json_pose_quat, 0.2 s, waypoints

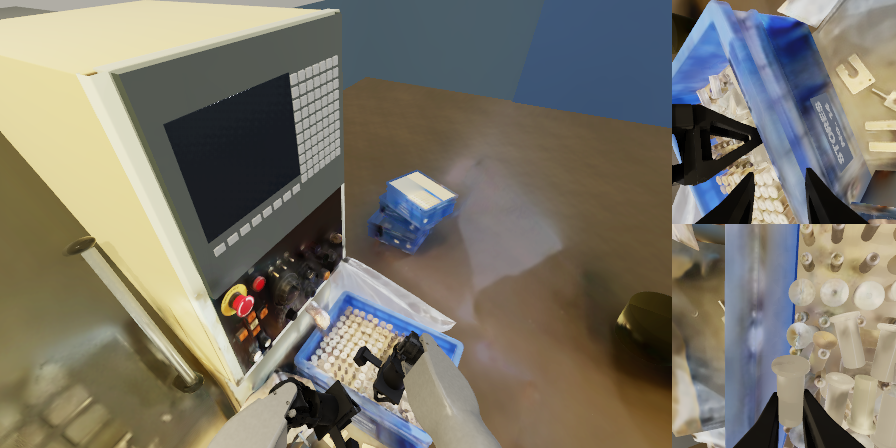R 515 -28 164, -5 36 -93, 86 -46 -22, 14. L 451 43 227, 20 -58 -79, -40 69 -60, 31. Base. Camera 155 61 1049, 76 1 -65, -1 -100 -3
{"right": {"position": [0.515, -0.028, 0.164], "rotation": [0.172, -0.852, -0.490, -0.070], "gripper": 0.014}, "left": {"position": [0.451, 0.043, 0.227], "rotation": [0.027, -0.226, 0.919, -0.322], "gripper": 0.031}, "base": [0.000, 0.000, 0.000]}

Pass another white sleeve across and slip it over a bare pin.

{"right": {"position": [0.513, -0.032, 0.170], "rotation": [0.206, -0.821, -0.523, -0.105], "gripper": 0.009}, "left": {"rotation": [0.028, -0.226, 0.919, -0.323], "gripper": 0.032}}
